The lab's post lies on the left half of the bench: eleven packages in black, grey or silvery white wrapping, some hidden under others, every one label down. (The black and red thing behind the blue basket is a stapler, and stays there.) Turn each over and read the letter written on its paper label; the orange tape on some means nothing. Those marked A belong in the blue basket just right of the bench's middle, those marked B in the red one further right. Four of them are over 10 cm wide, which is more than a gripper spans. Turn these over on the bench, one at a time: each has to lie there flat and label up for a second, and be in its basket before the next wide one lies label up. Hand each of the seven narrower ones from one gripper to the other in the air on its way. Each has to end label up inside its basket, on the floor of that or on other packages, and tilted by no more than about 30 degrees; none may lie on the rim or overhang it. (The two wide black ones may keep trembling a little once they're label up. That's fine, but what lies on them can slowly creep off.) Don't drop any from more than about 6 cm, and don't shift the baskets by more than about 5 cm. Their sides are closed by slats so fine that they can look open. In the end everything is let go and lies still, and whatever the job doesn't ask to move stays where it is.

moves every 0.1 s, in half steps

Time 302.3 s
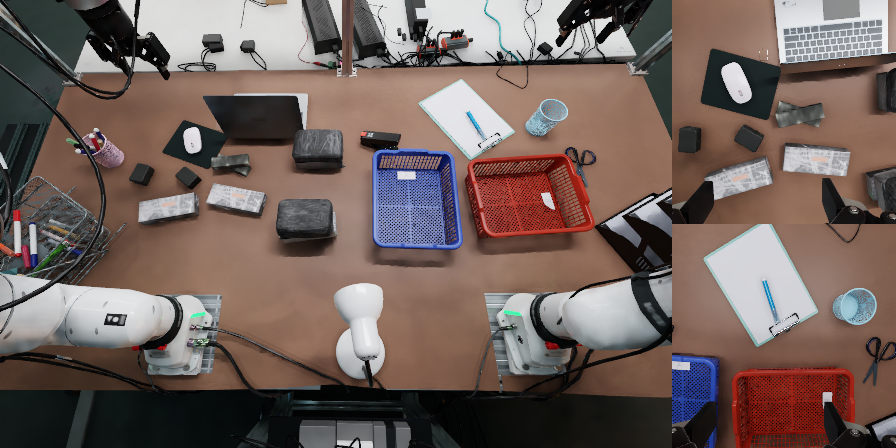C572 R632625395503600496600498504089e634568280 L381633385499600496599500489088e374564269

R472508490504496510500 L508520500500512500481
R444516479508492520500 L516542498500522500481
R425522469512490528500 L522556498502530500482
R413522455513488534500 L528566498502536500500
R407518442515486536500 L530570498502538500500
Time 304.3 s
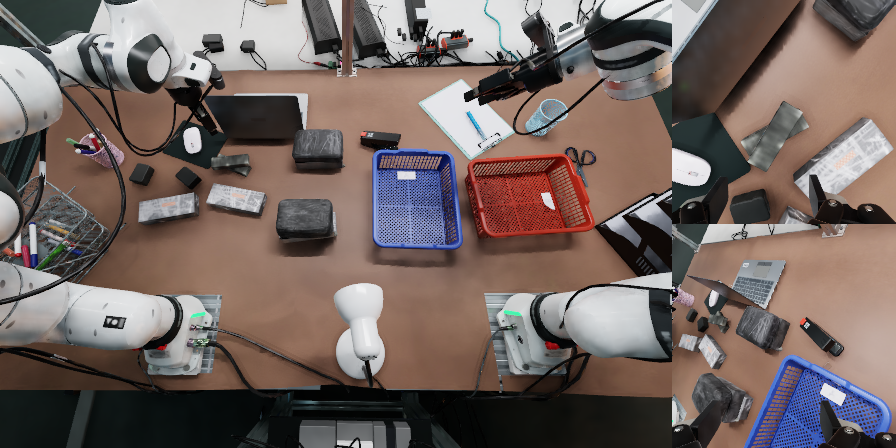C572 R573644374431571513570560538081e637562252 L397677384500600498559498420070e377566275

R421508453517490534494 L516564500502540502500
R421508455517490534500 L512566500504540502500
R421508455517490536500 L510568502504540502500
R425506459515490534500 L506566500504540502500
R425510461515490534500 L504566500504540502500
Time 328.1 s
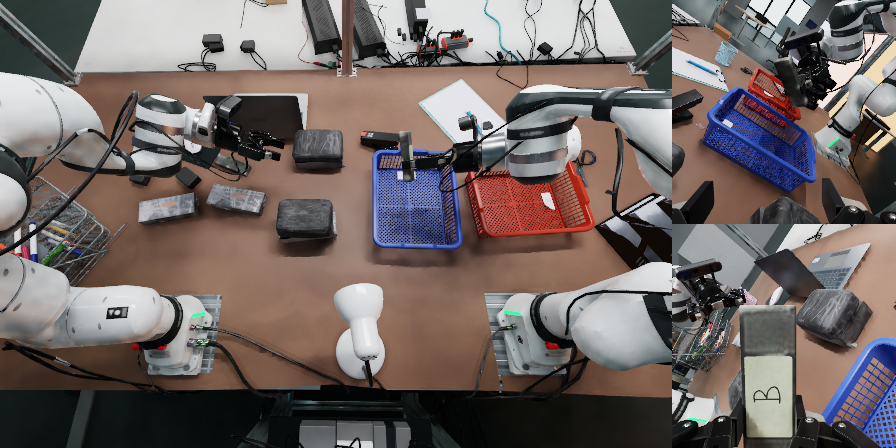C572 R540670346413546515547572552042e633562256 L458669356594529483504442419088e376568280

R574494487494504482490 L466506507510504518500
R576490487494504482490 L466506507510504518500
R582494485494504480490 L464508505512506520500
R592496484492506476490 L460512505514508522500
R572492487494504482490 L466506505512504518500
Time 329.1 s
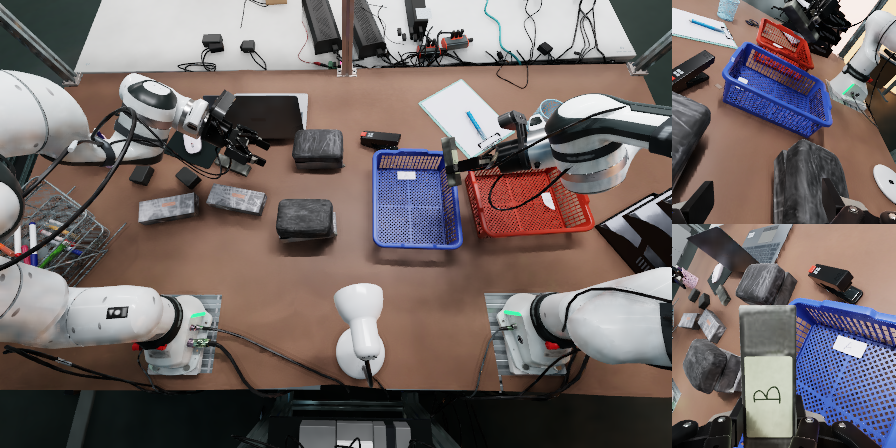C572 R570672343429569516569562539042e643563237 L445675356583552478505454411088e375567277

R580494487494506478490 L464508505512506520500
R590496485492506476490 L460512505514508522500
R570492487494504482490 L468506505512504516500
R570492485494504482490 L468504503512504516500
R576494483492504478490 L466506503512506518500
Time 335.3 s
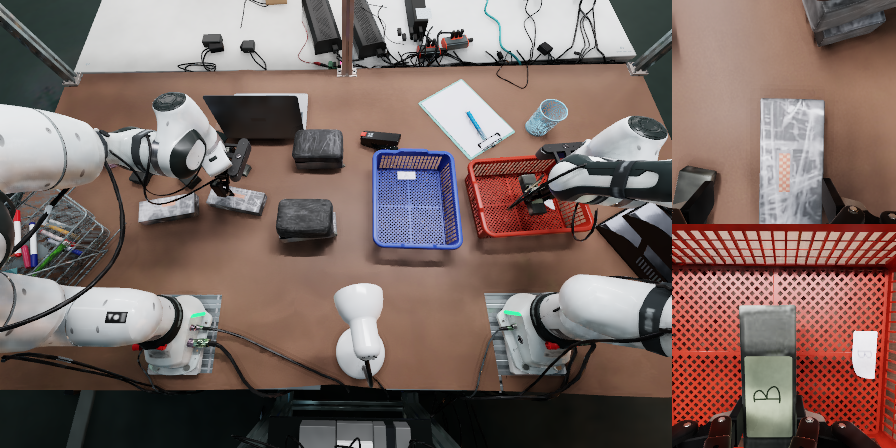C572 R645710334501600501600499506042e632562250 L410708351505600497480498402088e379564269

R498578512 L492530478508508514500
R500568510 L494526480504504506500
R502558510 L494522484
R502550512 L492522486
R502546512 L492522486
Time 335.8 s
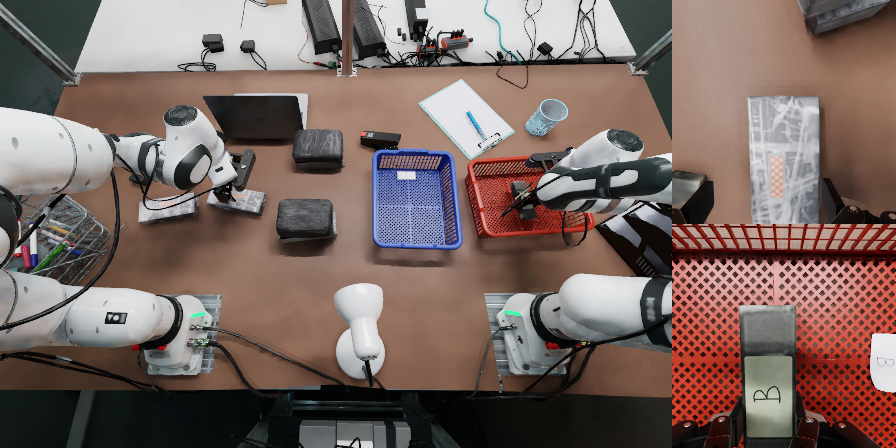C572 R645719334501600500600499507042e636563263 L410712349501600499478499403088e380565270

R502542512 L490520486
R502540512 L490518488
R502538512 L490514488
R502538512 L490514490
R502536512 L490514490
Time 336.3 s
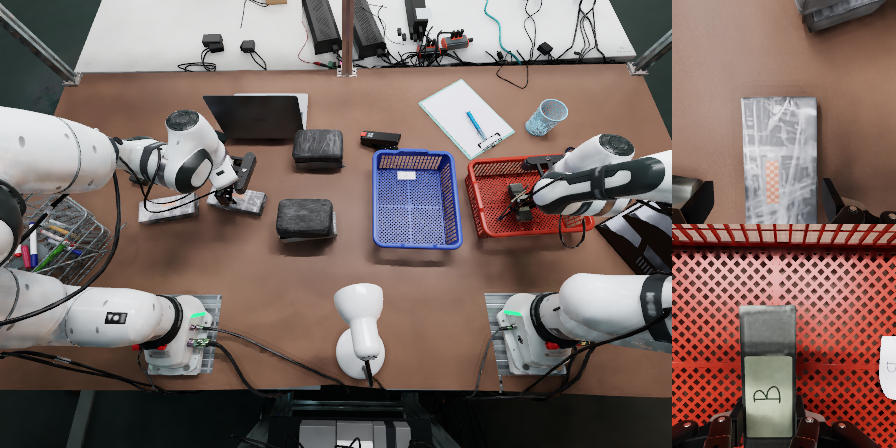C572 R645724334501600500600499507042e637564268 L410715348501600499477499403088e380565271

R502532512 L490512490
R502526510 L490510490
R504522510 L490508492
R504518510 L490506494
R506516510 L490504494
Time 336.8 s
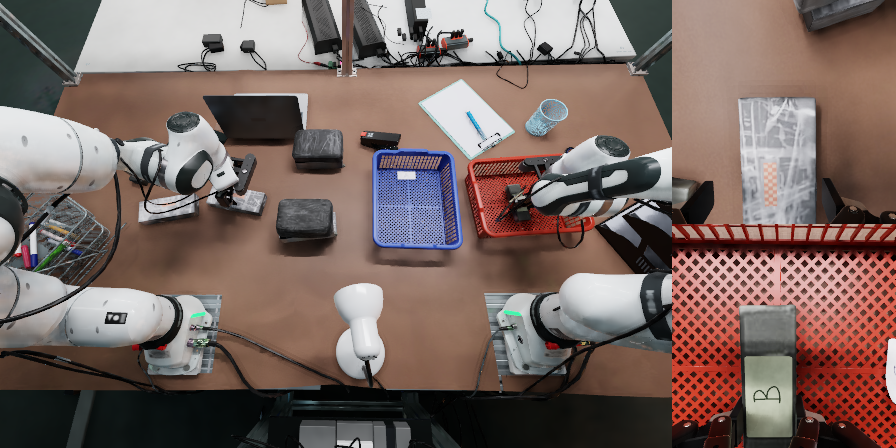C572 R644726335501600500600499507042e638565271 L410716347501600499477499403088e380565272

R506516508 L490504494
R504516506 L490504494
R502512504 L492502496
R502508502 L494500498
L496498500
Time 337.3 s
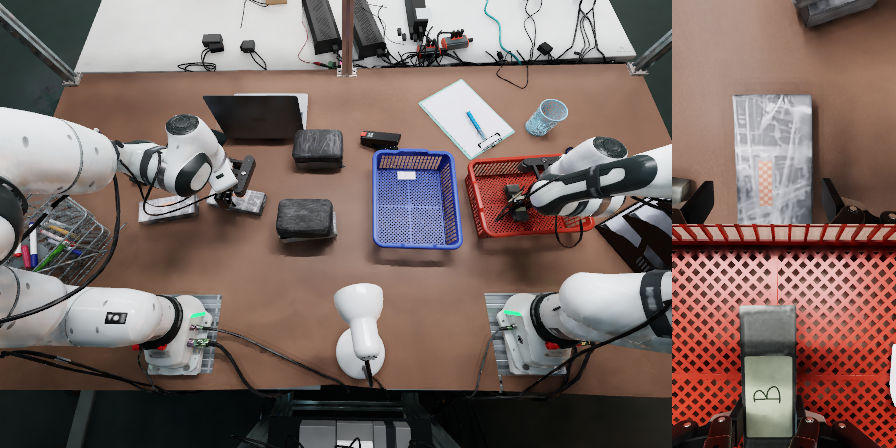C572 R645728335500600500600500506042e640566274 L409716347501600499478499402088e380565272

hold
R502496500
R500494498
R500494498
R500494498
R500496498
R500496498
R500496498
R500496498
R500496498500500500517 L500510496502502500500
R500496498500500500517 L502522494502506500500
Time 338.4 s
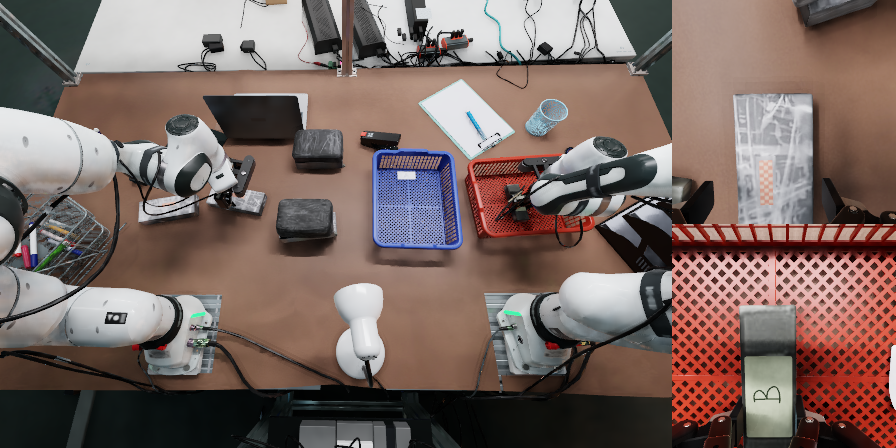C572 R645728336500600500600500506042e640566275 L409716347500600500478500403088e380565272

R500496498500500500517 L502540492
R500496498500500500512 L502556492
R500476498 L504566494
R500456498 L506572498
R498428496 L510568500
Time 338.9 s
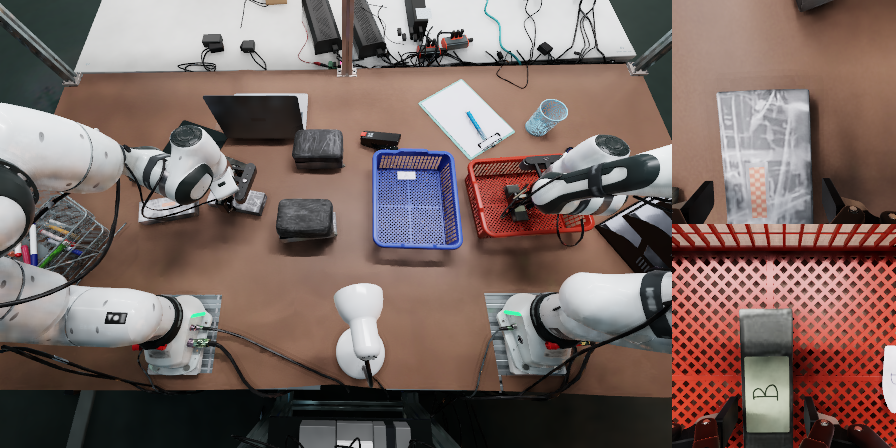C572 R646726336501600500600499506059e639565271 L408723346500600502475502403088e380567277

R496406494 L512558500
R490412494 L514544502
R486408494 L514530506
R484408492 L514520508
R484406490 L512514508
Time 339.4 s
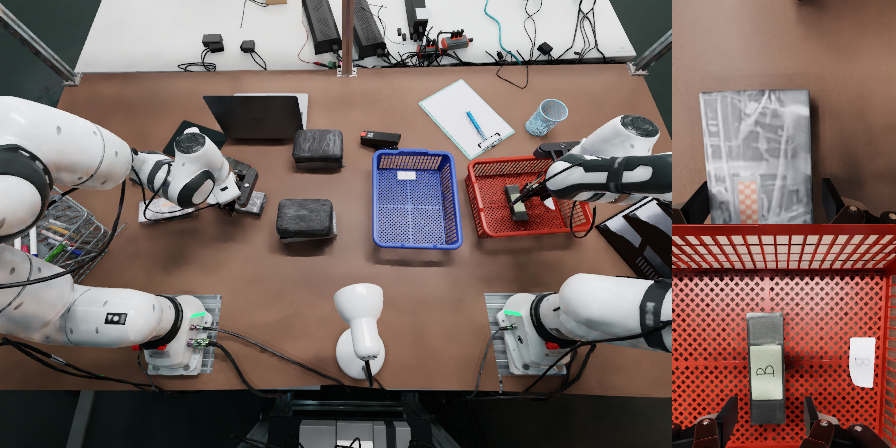C572 R647710336502600500600498505059e633562253 L408728345500600501475501403088e380570283

R484400492500496504530 L512512508
R484396494502496506530 L512512508
R482410498502496506529 L512512506
R480410500506494514516 L508512504498498500460
R480410502508492522500 L504510502498500502460
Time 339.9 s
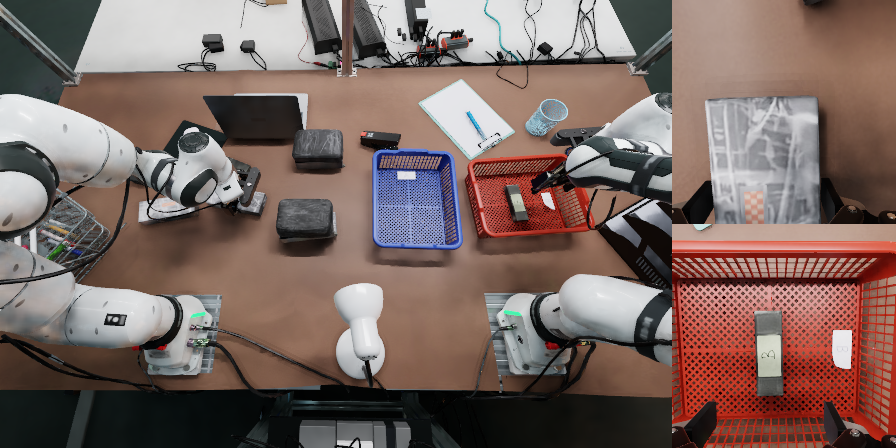C572 R647693335502600501600498505089e628563236 L409730346500600501476501403080e380570284

R480420502508490524500 L500504500498500502460
R500500500500500500500 L500500500500500500460
R500500500500500500500 L500500500500500500460
R496514498 L500500500500500500460
R500510502
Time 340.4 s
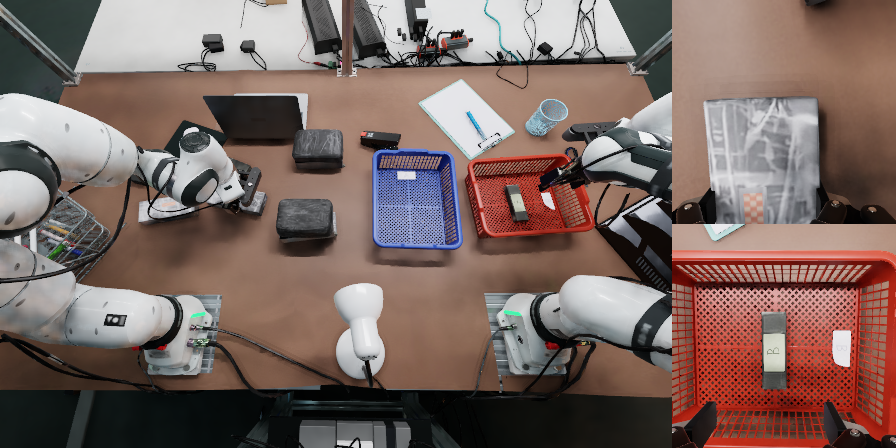C572 R647687334499600503600501506089e628565229 L410730346500600500476500403072e380571285

R500506506
R500506506
R500476506 L500486500
R500446506 L500474500
R498424506 L500464500
R466410507504496510500 L500428498
R434406507510492520500 L498394494
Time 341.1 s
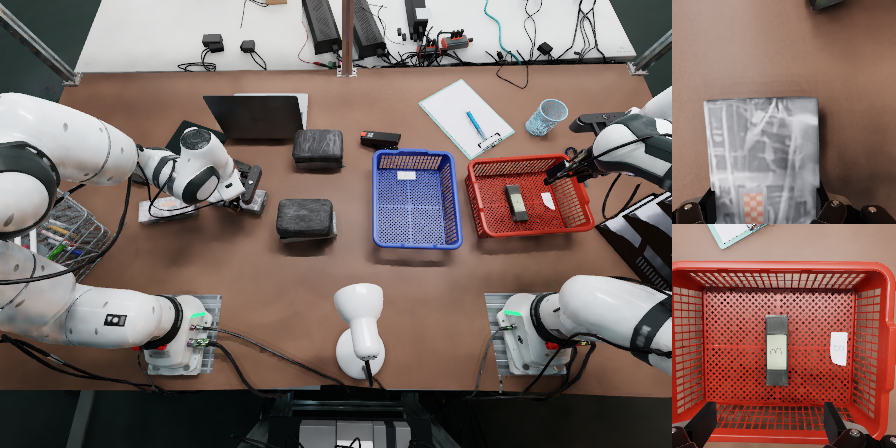C572 R646679336498600503600502507089e627566225 L411728347500600500476500403072e380570283

R406428506514490528500 L502378492494496490490
R388448506513488532500 L502376490492492482490
R392464504514486530500 L502392488490492478490
R392478502512486530500 L504406488488490474490
R392486502512486530500 L512414488484488470490
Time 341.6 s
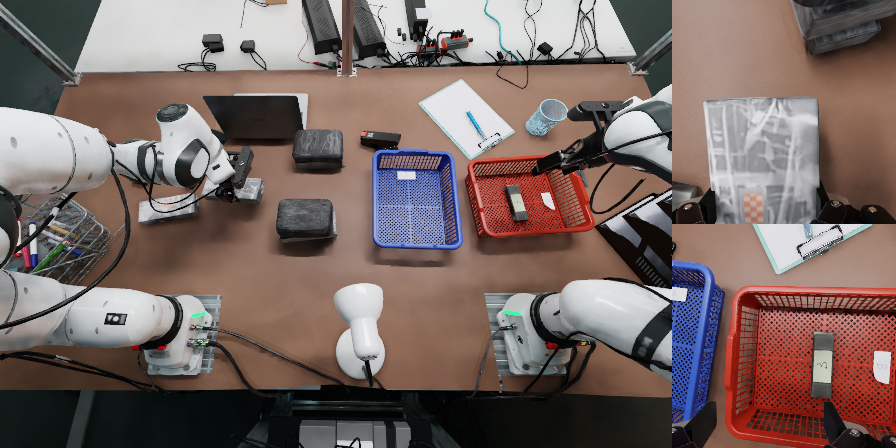C572 R629670337483598510598515512089e629568217 L413711347511599494484496401072e380565269

R396490502512488530500 L516422490484488470490
R396490506514488530500 L518420494487488468490
R394490508516488530500 L520416496487488466490
R400488508516488528500 L522416494487488466490
R398488506516488528500 L526414496489488466490
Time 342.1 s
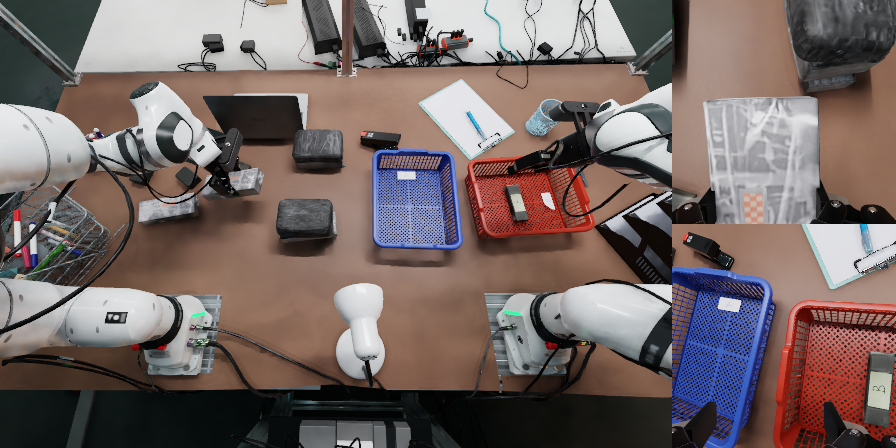C572 R613669338469594514594528518089e633569216 L416701347526595486492487401072e378563265

R396486506516488530500 L532412497489488464490
R400488506516488528500 L536416497489488464490
R400488506516488528500 L540418497489488464490
R398488508516490530500 L546418501489486462490
R404490508514490528500 L548422501491488462490
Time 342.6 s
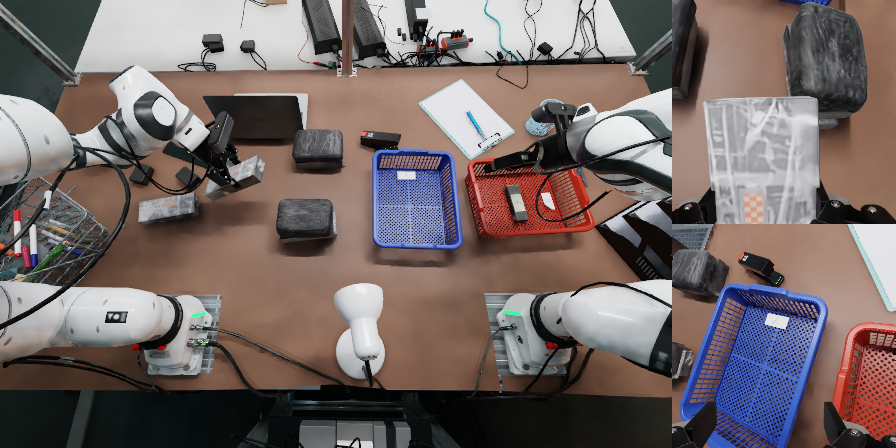C572 R595667339454587520588540527089e639569216 L421690348543588479499477403072e377563264

R402492510514490528500 L552422503491486462490
R400494512512490528500 L556424505491486460490
R404498514512490526500 L556428507491486462490
R404502518510490524500 L562432509491486462490
R402506520510490524500 L566436513491484460490
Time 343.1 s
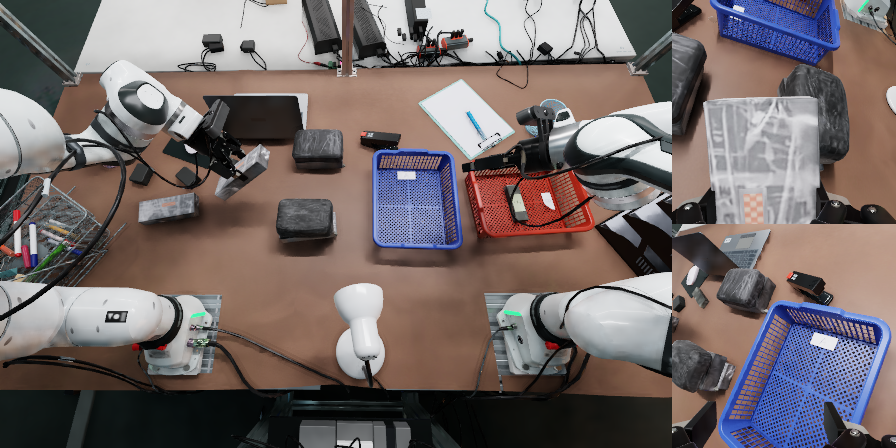C572 R576663339438575524577552536089e645568220 L431680348561576477505467406072e376563264

R406508522510490522500 L566442513491484462490
R402506528510490524500 L568448517489484460490
R397502532510490524500 L570448519487484460490
R401502534510492522500 L568450521489484462490
R399504534510492520500 L570450523489484462490
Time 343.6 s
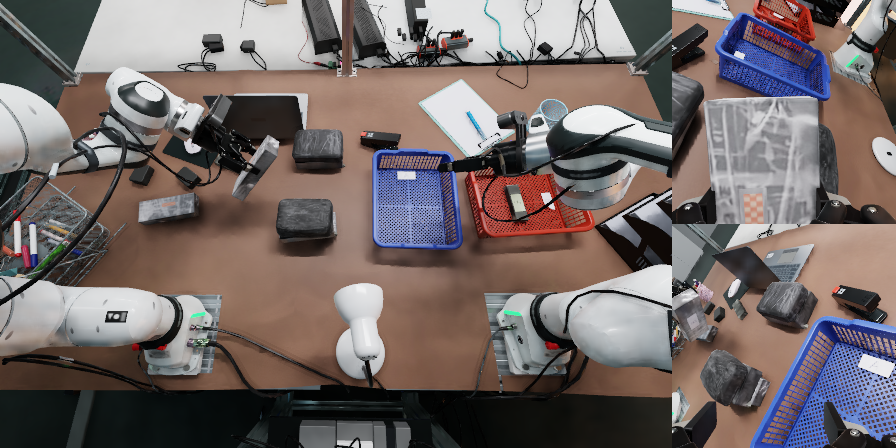C572 R559662339425562524565561545089e646565230 L441674350576561477507457410072e376564268

R397506534512492520500 L574448523489482460490
R401508534512492520500 L574448521489482462490
R397510534512492520500 L576450521489482462490
R393510534510492522500 L578448521491482462490
R395508532510492522500 L576448519491484462490
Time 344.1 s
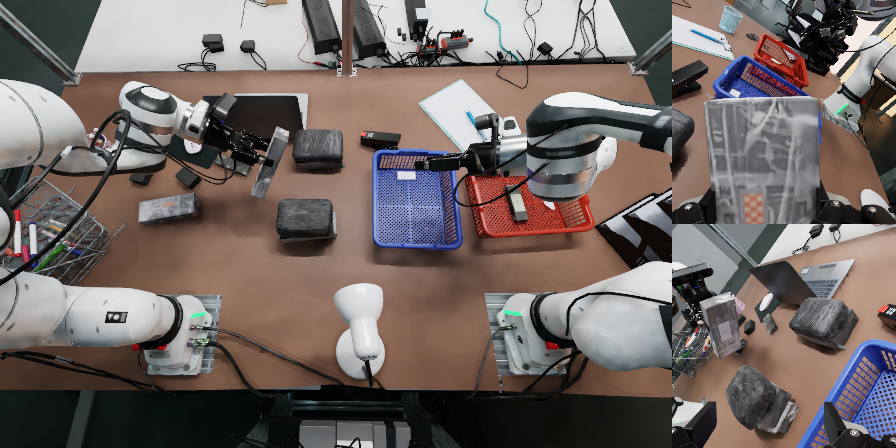C572 R542660341416549523553566553089e641562241 L452669352588543481508446416072e377565272

R393512532510492522500 L578450519491482462490
R391512532512494522500 L578450521491482462490
R393514530512494520500 L574452521493482464490
R390518528512494520500 L574454521493482462490
R388522528512492520500 L576454521493480462490
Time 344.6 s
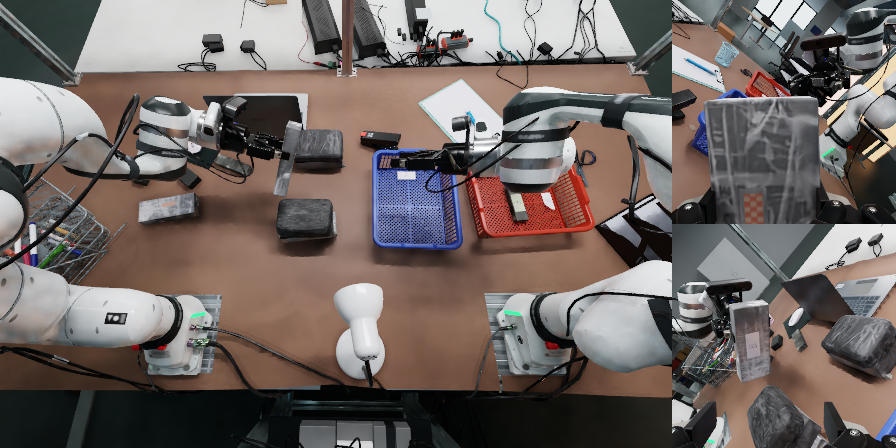C572 R525658343408534521540569560089e633562252 L465665354596525486506436424072e378567277

R392524528512494520500 L572456521493480464490
R389530530512494522500 L572460517493480464490
R391532530512494522500 L570462515495480464490
R395536530510496520500 L566466515497480464490
R420534529508498514500 L548472515500482472490
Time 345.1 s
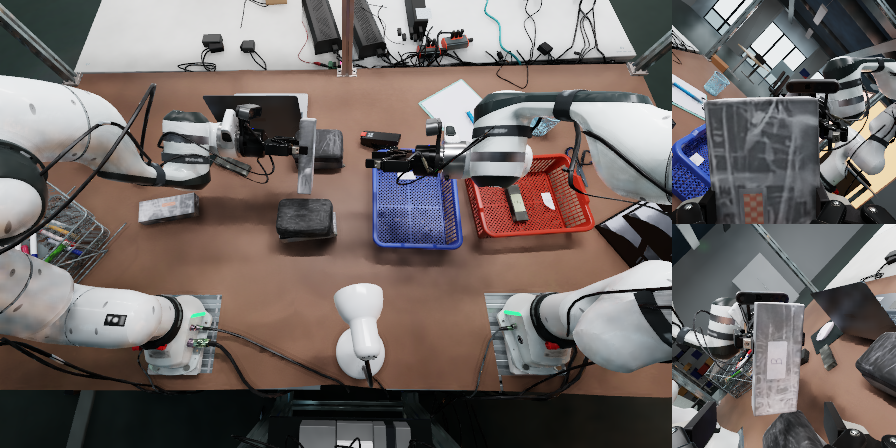C572 R509659344403520517526570567089e623564264 L477662355600507493500428431072e380569282

R430534527504502508500 L538474513504486480490
R438528525 L532474515506488486490
R440524523 L530468514508490490490
R446522519 L530468516510492490490
R452526519 L530470516510490492490
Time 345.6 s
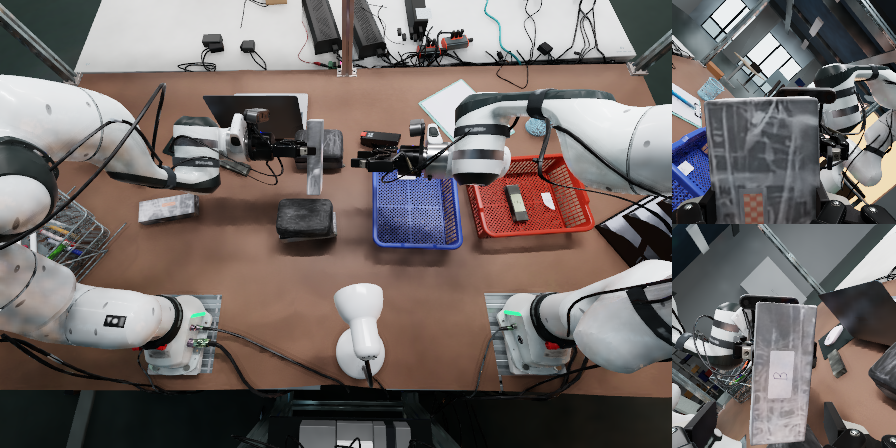C572 R500660346403516516523570568089e618567270 L482662354600503494498426432072e382571285

R458530519502506498500 L526474518510490492490
R462532519502506498500 L526478518510490494490
R464532519502506498500 L524480518510490494490
R464530519502506498500 L524480520510490494490
R466530519502506498500 L522480520510490494490
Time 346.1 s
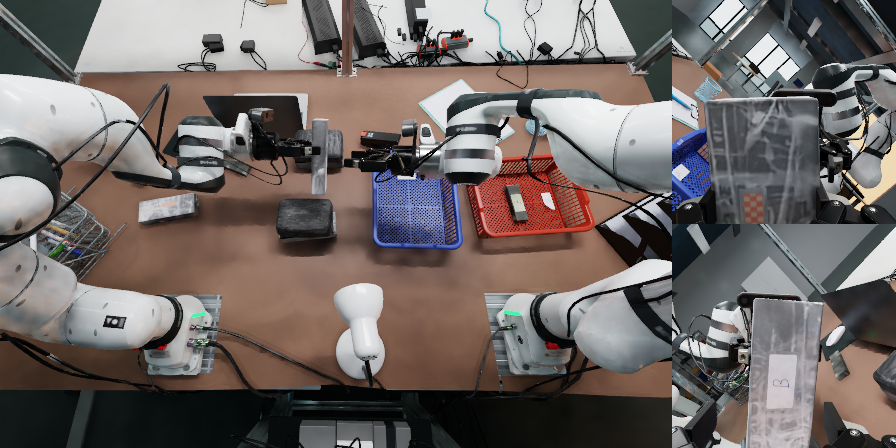C572 R496661346403516516522570568089e615568272 L485661354600502494498426432072e383571285

R472530520502506498500 L518480520510490494490
R478528518502506498500 L514480520508488494490
R482528518502506498500 L510480520508488494490
R482526516502506498500 L510480518510488494490
R484526516500506498500 L506482514508492496490
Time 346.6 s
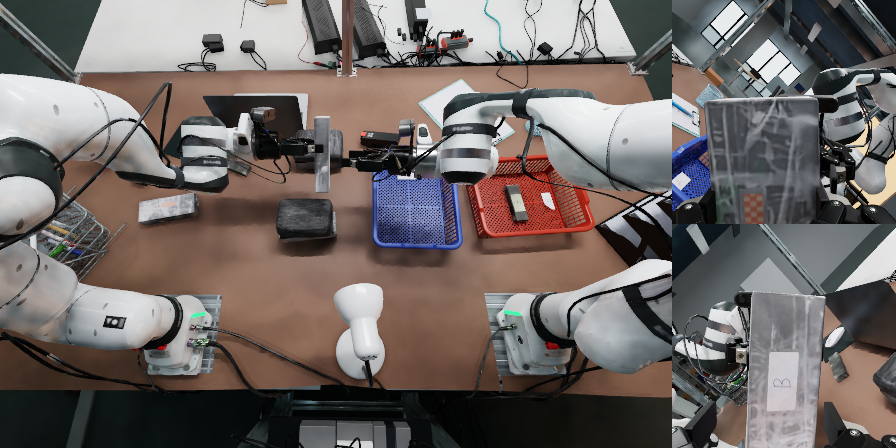C572 R495662347403516517523569568089e614569273 L487660355600501497498428431072e383571285

R484524512 L502486508506494498490
R488518508 L498490506
R494510506 L496492504
R498502504 L494492500
R502496502 L494494498
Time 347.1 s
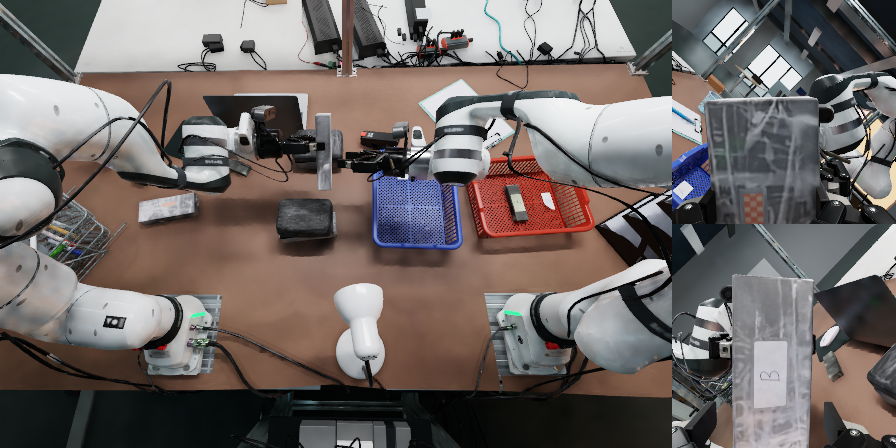C572 R493666349403517518525570567089e612570275 L488660357600500499499429429072e383571285

R504492498 L494494498
R504494498 L496496496
R504494496 L496500494
R504494496 L496502494
R504494496 L496504494
R504494496 L496504494
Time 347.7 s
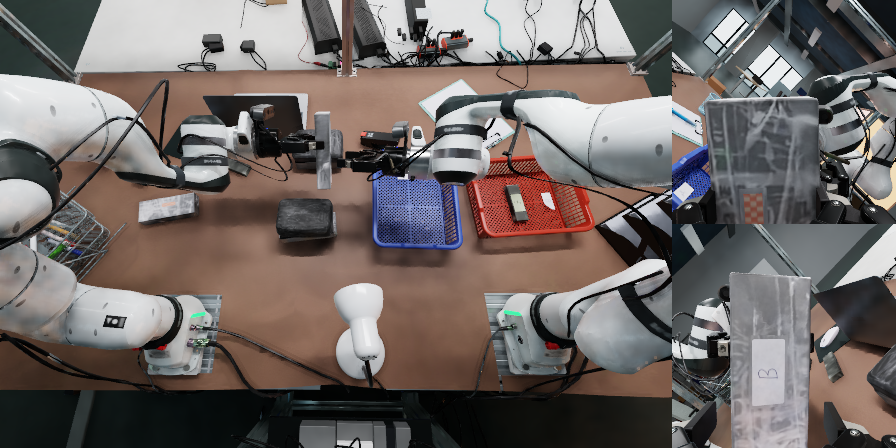C572 R493665349403517518525569568089e612570276 L487659357600500499499430429072e383571284

R504494496 L498502494
R504494496 L498500496
R504494496
R506496496
R506498496
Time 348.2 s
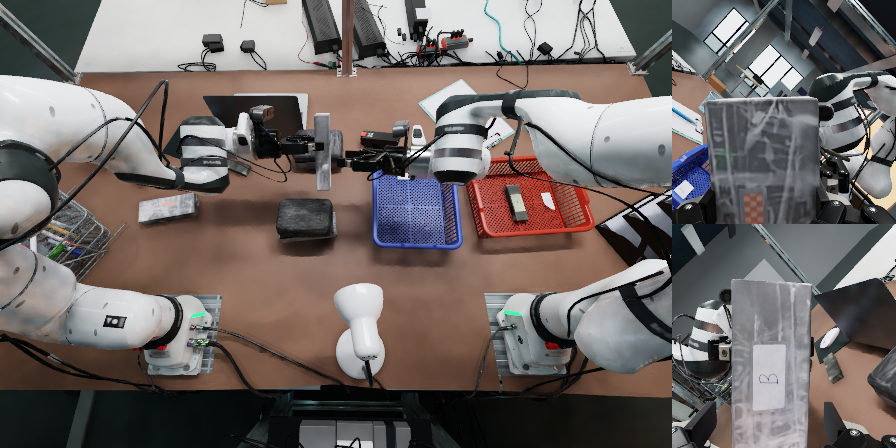C572 R493665349403517518525569568089e612570275 L487659356600500499500429429072e383571284

R504500496
R504502496
R502502498
hold
hold
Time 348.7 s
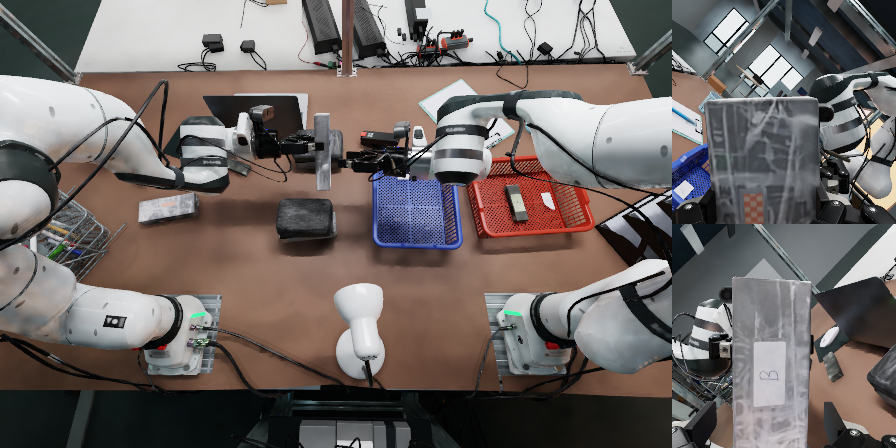C572 R493665348403517518525569568089e612570275 L487659356600500499500429429072e383570284

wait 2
R484498500
R468498499
R460500499
R456502505
R458510513
R462518519
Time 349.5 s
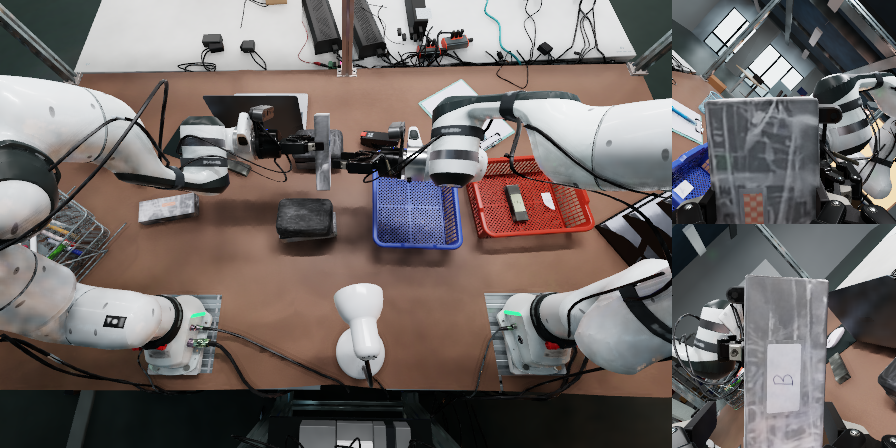C572 R489663347403516518524570568089e611570274 L487659356600500499500429429072e383570284

R468528527
R471536532
R471538532
R471536532
R468530527502498500500
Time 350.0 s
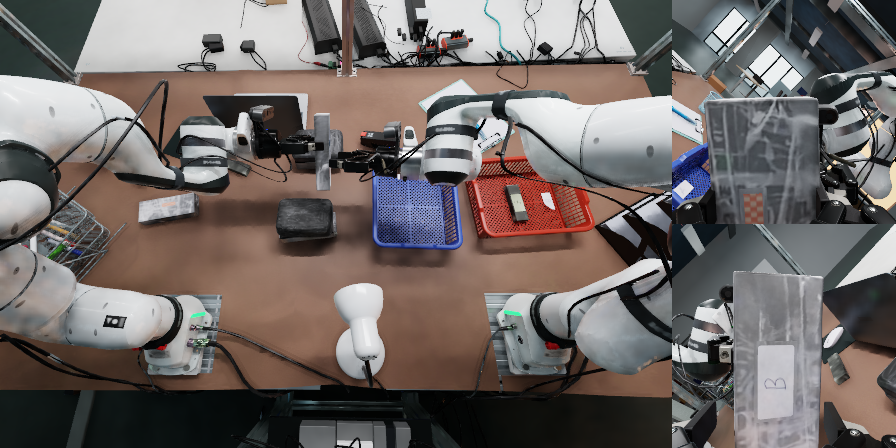C572 R487665348403517518524570567089e609571277 L487659356600500499500429429072e383570284

R464526525
R462520519504492506500
R460518515504486512500
R464520511504484514500
R468522511504480516500
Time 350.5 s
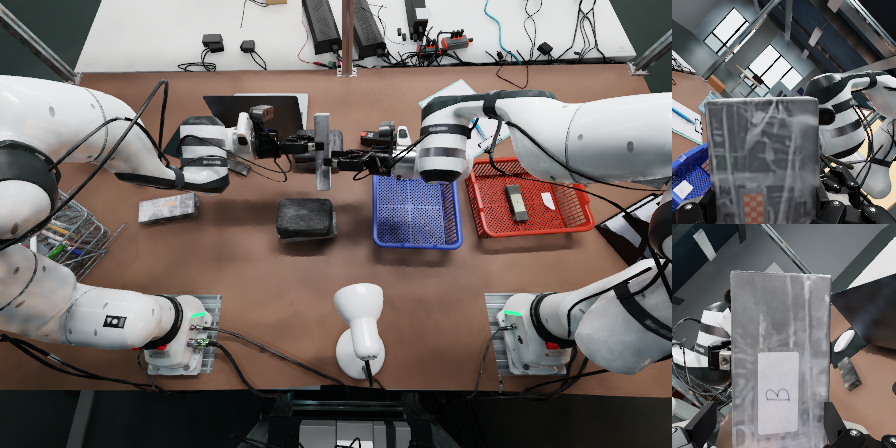C572 R483664349402511515518571568089e607574280 L487659356600500499500429429072e383570284

R474522512504476518500
R478518512504474518500
R476518510504476518500 L504498496
R476518508502482512500 L506500494
R474518508502486506500 L508498492
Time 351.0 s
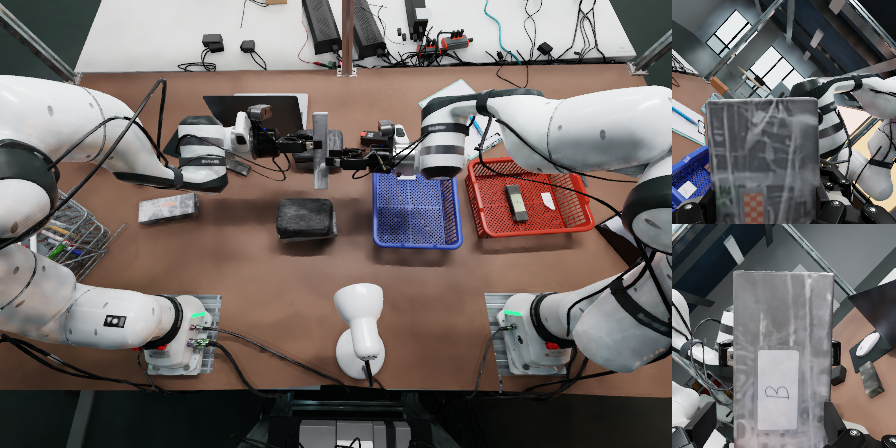C572 R483664349400501506505572569089e606577285 L486659357600500500500429429072e382570284

R474518506502488502500 L510498492
R476518506502490502500 L510498492
R476516506502490502500 L510498492
R476516506502490502500 L510498492
R476516508502492502500 L510498492
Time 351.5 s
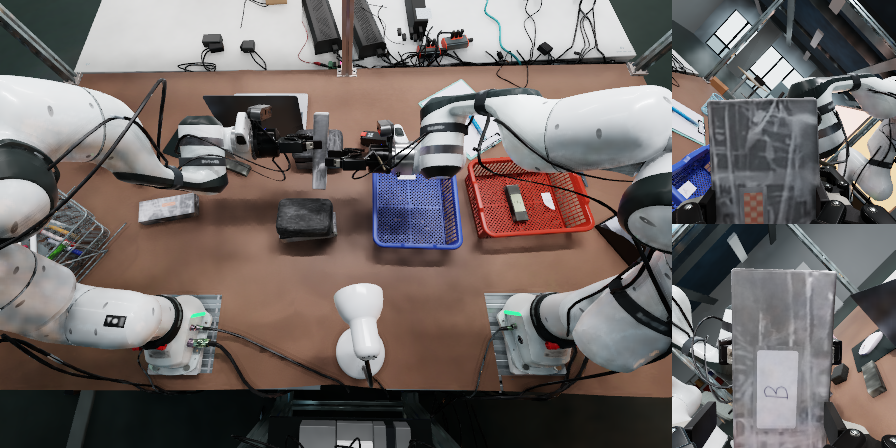C572 R482664349400501505504571570089e605577286 L486659357600500500500429429072e382570284

R478514508502492502500 L510498492
R478514508500492502500 L510498492
R478514508500494502500 L510498492
R480514508500494502500 L510498492
R480512508500494502500 L510498492
